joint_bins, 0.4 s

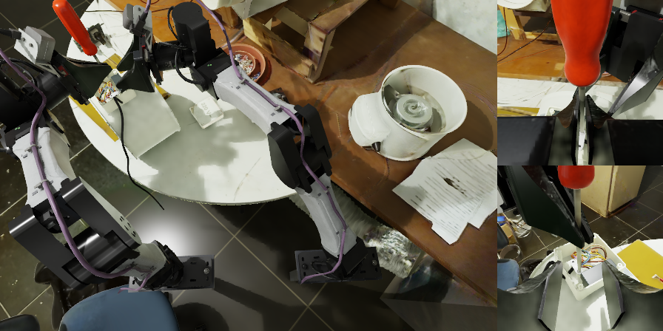R joints 37 135 122 13 -60 1, 403 280 270, -13 99 0, 99 13 -2, 45. L joints 37 90 67 18 78 3, 399 306 301, 75 -66 -2, -66 -75 3, 5. Camera -44 24 798, 38 -2 -92, -5 -100 0

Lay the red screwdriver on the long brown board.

131 132 134 126 131 128 133 128 131 133 119 133 134 0
